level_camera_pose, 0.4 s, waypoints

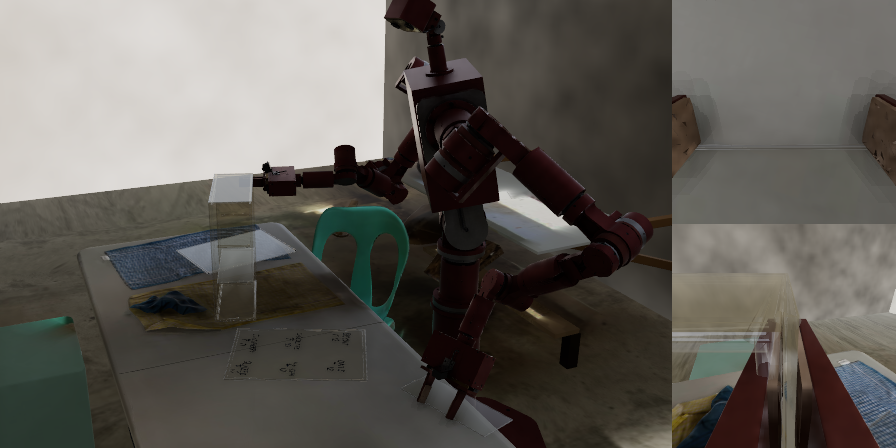R -252 648 2107, -100 1 -8, -8 0 100, 3. L 212 934 1453, -42 83 -36, -65 0 76, 73. Base. Head 22 60. Camera 951, 0 34 94, 100 0 0
R437662777400501492492500600003 L553734613458583464435500576073 B500500500 E500500

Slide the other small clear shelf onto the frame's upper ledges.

R437662776400501491491500600000 L555733614460583462432500573074 E499499
